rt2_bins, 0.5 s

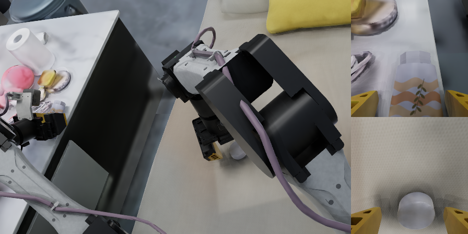R 268 99 22, -2 1 -100, 50 -86 -2, 59. L 348 646 8, 80 -3 -60, -3 -100 2, 64. Camera -121 -204 714, 48 48 -73, 26 -88 -40

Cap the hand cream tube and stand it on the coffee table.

0 128 128 127 128 128 128 92 128 128 128 128 128 128 83
